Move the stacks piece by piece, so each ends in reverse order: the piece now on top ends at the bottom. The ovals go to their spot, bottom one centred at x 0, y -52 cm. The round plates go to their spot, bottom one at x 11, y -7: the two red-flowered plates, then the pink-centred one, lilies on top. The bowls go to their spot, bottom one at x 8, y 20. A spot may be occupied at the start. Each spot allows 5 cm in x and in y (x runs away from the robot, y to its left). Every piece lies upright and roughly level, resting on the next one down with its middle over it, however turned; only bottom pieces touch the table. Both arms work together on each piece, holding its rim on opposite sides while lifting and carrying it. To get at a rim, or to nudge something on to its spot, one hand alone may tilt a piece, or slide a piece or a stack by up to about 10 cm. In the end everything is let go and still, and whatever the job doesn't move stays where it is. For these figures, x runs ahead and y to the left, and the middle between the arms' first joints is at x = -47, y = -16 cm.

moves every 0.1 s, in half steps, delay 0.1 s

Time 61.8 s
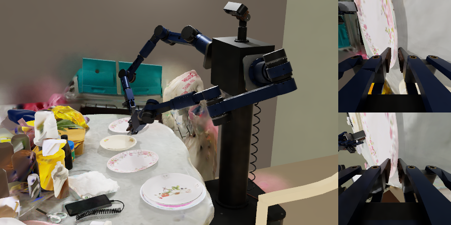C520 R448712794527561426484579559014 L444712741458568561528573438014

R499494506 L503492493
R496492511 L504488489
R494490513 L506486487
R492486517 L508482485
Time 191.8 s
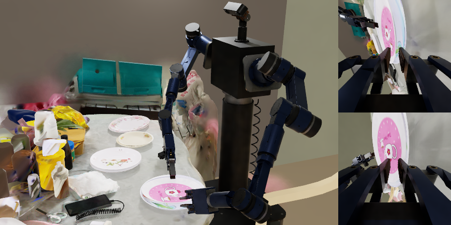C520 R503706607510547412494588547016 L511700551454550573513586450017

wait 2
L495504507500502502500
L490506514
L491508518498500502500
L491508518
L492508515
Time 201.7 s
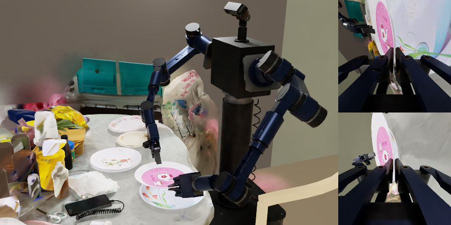C520 R487699623519546413490589545003 L500696570455550574513586450003

R481496519502502498497 L481504519
R481498519 L479502519498500498497
R481498521 L479502519
R481498521 L481500519
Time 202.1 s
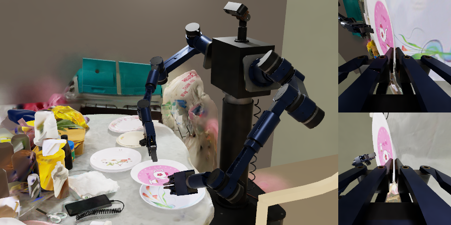C520 R483699627518547414492588546003 L496697574455551573515585450004

R481498519 L481500521498500498497
R481500519 L481502521
R481500521 L481500519
R479500521 L481500519498502498497
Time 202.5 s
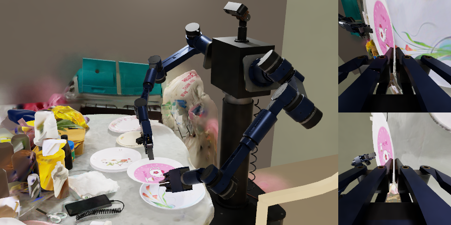C520 R479699632518547414491588546003 L492697579455552573515585449004

R479500521 L479500519
R481500519 L479500519
R481500519502502500498 L481500519498500498497
R481500521 L481500519
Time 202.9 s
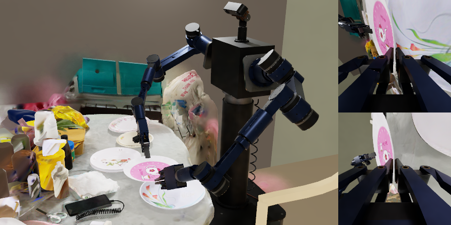C520 R475699636518547414492588546003 L487697583456554572516584448004

R481498521 L481500519498500500497
R479500519 L481500519496500499496
R479500519 L481500521
R481500521 L479498519
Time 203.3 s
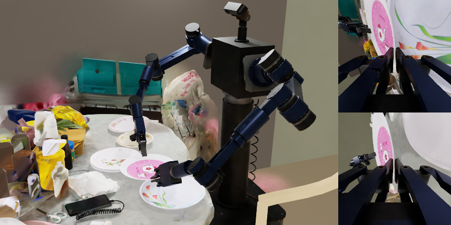C520 R471698640518548414492588547003 L483697587457556571517582446004

R481500521 L481500519498502498496
R481500519 L481500519
R481500519 L479500519
R479500521 L479500519496500501496
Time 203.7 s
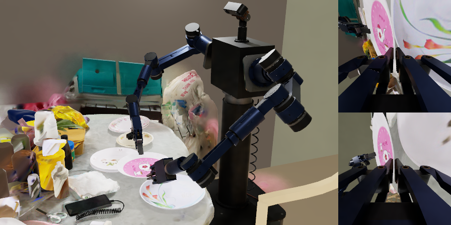C520 R467698644518547414492588547003 L479697591458557571518582445004

R479500521502502500498 L481500519
R481500519 L481500519498502498496
R481500519 L481502519
R481500521 L479500519498500498496
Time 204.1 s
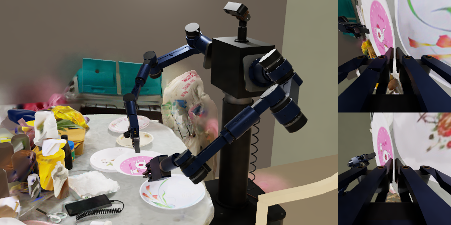C520 R463698648517548414492588548003 L475697595459558570518580443004

R481500521 L481500521
R481500521 L481500521498500500496
R479500519 L479500519496502501496
R479500519 L481500519
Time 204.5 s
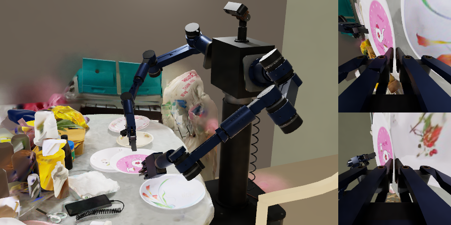C520 R458698653517548414492588548003 L470697600459560569519579442005

R481500519 L481500519498500498496
R481500521502500502498 L481500519
R481500521 L479500519
R481500521 L479500519498502500496
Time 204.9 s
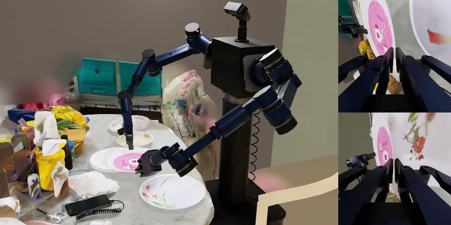C520 R455698657517549414492587548003 L467697604460561568519578441005

R481500519 L479500521
R481498519 L481500519498500498496
R481500521 L481500519
R481500521 L479500519
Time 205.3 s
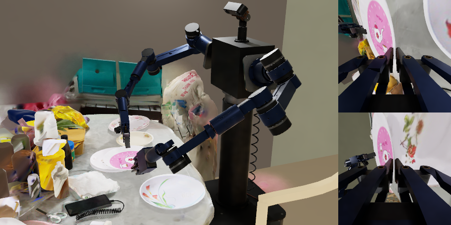C520 R450698662517549414492587548003 L462697608461562568520577440005

R481500519 L479500519498500500496
R481500519 L481500519
R481500519500502500497 L481500519
R481500519 L481500519498502498496
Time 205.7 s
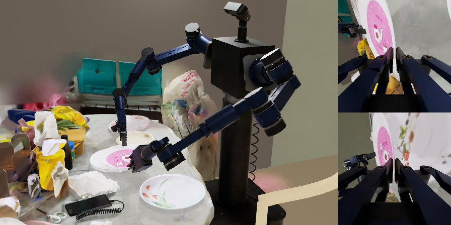C520 R447698665517549414491587548003 L458697612461563567520577439005

R481500521 L479500521
R481500521 L479500519
R481500519 L481502519
R479500519 L479500519
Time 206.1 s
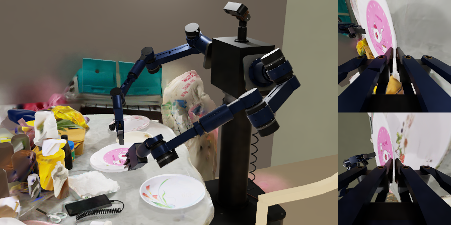C520 R443698669516549414492587548003 L454697616462564567520576439005

R479500521 L479500519
R481500521 L481500519
R481500519 L481502521
R481502519 L479502521
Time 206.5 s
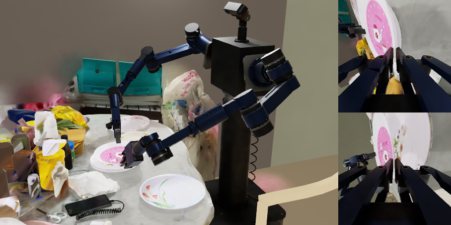C520 R438698674516549414492587548003 L450697620462564567520576439005

R481502521 L479502519
R481504519 L481506519
R483508519500502500497 L481508519
R483510519 L482510517
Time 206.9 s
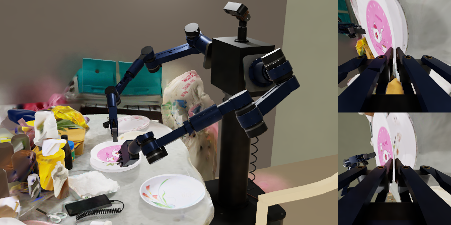C520 R434699678516549414492587548003 L445698624462564567520576438005

R490514512 L490514512
R497518505 L495518505
R500516502 L498518502
R500514500 L498514502
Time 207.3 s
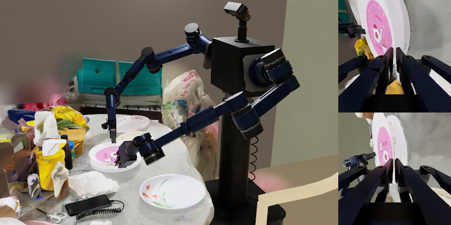C520 R432702680515549414492587548003 L443701626462564567520576438005

R500512500 L498510502
R500510500 L498508500
R500502500502500498514 L500504500500502500514
R502498500502500498510 L500500500500502500508
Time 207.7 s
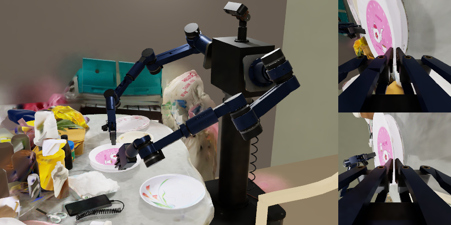C520 R432704680516549414492587549004 L443703627462564567520576438005

R502498500500500498508 L498498498498500500507
R500496500 L500496500
R499494504 L502494498
R497494509 L503494493
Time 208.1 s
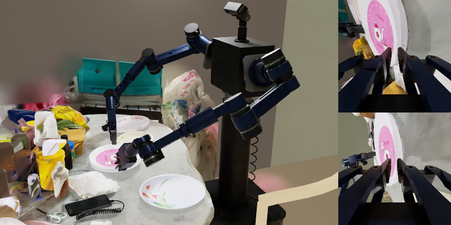C520 R433704681516550415492587549012 L443703626462564566520576438013

R498494510 L503494493
R498494510 L505494491
R497494509 L503494491
R497496507 L503494493
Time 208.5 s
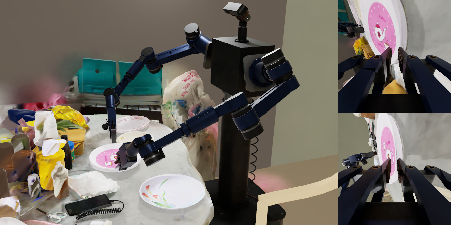C520 R432702683516549415491587549012 L443701625462564566521576438013

R498490512 L506488489
R497486521 L510482484
R493486521 L508484483
R496492511 L503492491
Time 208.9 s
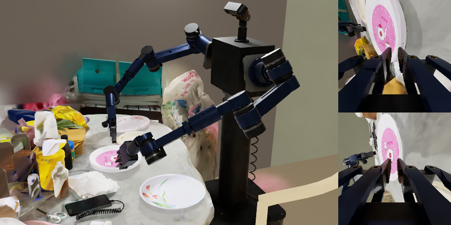C520 R432700686516549415492587549012 L445699623462564566521576438013

R498496502
hold
hold
hold
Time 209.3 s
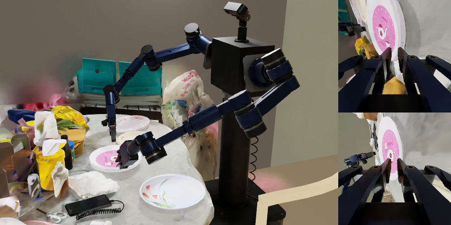C520 R431699686516549415492587549012 L445698622462564566521576438013

R502500500 L502500498
R502500498 L503500495
R509498491 L510500488
R516496483 L517500481
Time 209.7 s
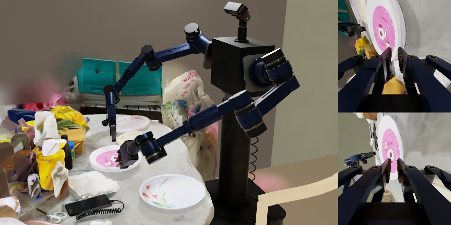C520 R432699686516549415492587549012 L445698621462564566520576438013

R521496481 L519500479
R519496481 L519502477
R519498479 L519502477
R517498479 L519500477
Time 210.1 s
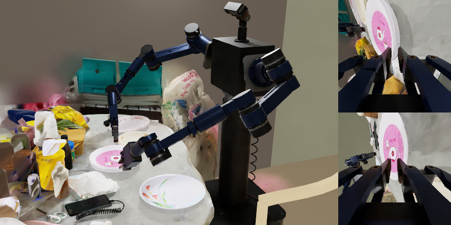C520 R435699682516549414493587549012 L449698617462564566520576438013

R519498479 L519500479
R519500479 L519500479
R519500479 L519502479
R519498479500502500500 L519502477
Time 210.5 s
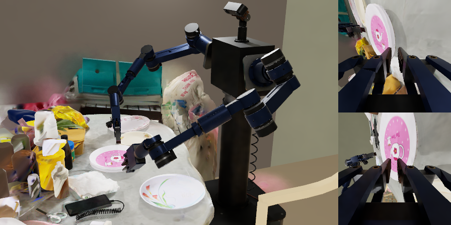C520 R439698678516549414493587549012 L453698612462564566520576438013

R519498479 L521500477
R519500481 L519500479500500502500
R519500479502500500505 L519502479
R519500479502500500505 L521502477
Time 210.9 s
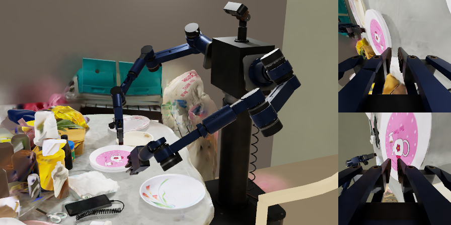C520 R442698674515550415493587549013 L457698609461564566519576438013

R519500479 L519500477
R519500479 L519500477500500500505
R519500479 L519500479500500500505
R519498479 L519502479
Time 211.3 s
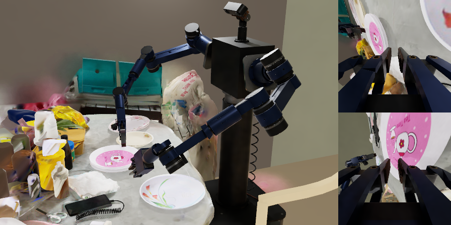C520 R446698670515550415493587550016 L461698604461564566519576438015

R519500479 L519502477
R519500479 L519500477
R519500479 L519500477
R519498477 L519500479
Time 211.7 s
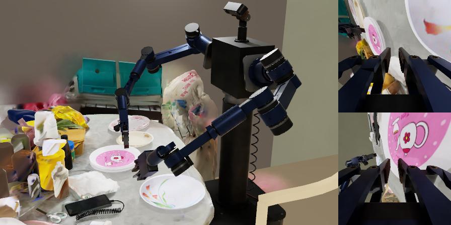C520 R450698665515550415493587550016 L466698599461564566519576438017

R519498477 L519502479
R519500479 L519500479
R517500479 L521500477
R517500477 L521502477
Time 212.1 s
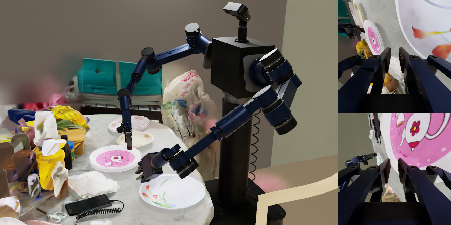C520 R454698661516550415493587550016 L469698595461564566519576438017

R517500477 L519502479
R519500477 L519500479
R517500477 L519500477
R517500477 L519500477
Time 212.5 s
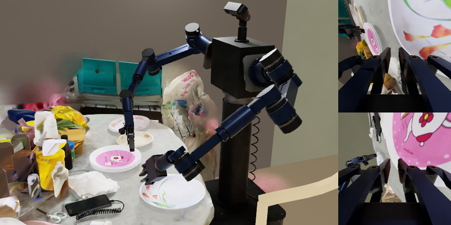C520 R457698656516550415493587550016 L473699591461564566519576438017

R517500477500500500505 L519502479
R517500479500500500505 L519502479
R519498479 L519500479
R519498479 L519500479
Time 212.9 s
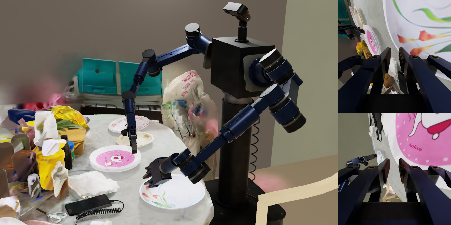C520 R460698652515550415493587550019 L477699587461564566519576438017

R519500477 L521502477500500502500
R517500477 L519502479
R519500479 L519500479
R519500479 L519500479
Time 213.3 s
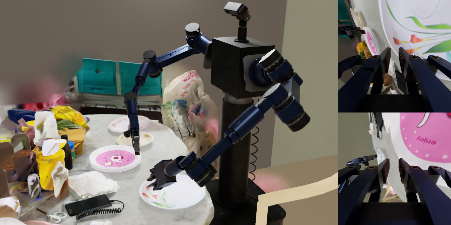C520 R464698648515550415493587550019 L481699582461564567519576438017

R519500479 L519500477
R521498479 L521502477
R521498481502500502500 L521502479
R519500481 L519500479
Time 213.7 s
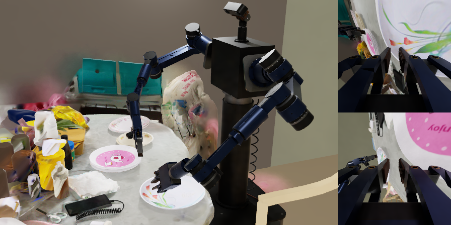C520 R468698643515551415493586550019 L485699578461564567519576438017

R521500481 L519500479
R524500482 L519502477
R524498482 L519502479
R522498483 L519500479
